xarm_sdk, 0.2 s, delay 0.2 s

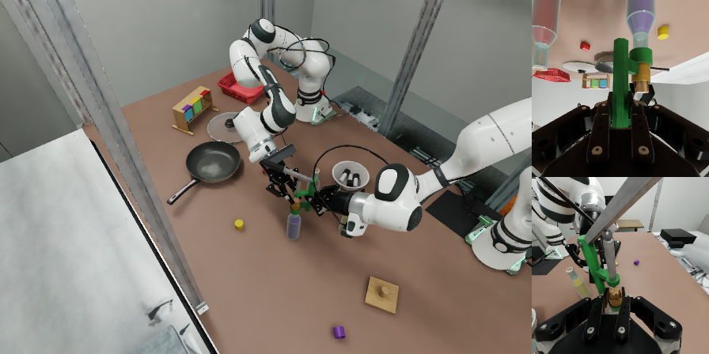R 552 -6 236, -4 83 -55, 100 4 -1, 29. L 512 25 253, 19 -86 -48, 97 23 -2, 21. Camera 1019 443 1100, -39 -52 -76, -80 61 0
right.set_servo_cartesian([552.5, -5.9, 236.1, -178.9, -56.5, 91.3])
right.set_gripper_position(278)
left.set_servo_cartesian([512.1, 25.2, 253.0, -177.0, 61.5, 105.9])
left.set_gripper_position(204)

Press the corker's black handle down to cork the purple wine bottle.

right.set_servo_cartesian([553.0, -17.7, 246.7, -178.9, -56.3, 91.3])
right.set_gripper_position(272)
left.set_servo_cartesian([511.3, 25.7, 250.1, -177.2, 61.1, 105.7])
left.set_gripper_position(0)
